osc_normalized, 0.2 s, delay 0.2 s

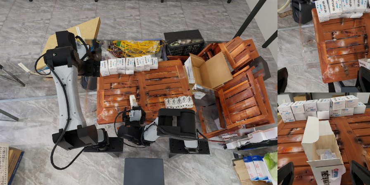R 190 78 57, 96 14 -23, 13 -99 -8, 79. L 271 278 304, 44 0 -90, 0 -100 -1, 98. Camera -136 36 883, 46 1 -89, 2 -100 0

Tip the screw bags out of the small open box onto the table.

[-0.006, 0.002, 0.004, 0.003, 0.007, 0.006, -0.45, 0.000, 0.000, 0.000, 0.000, 0.000, 0.000, -1.00]
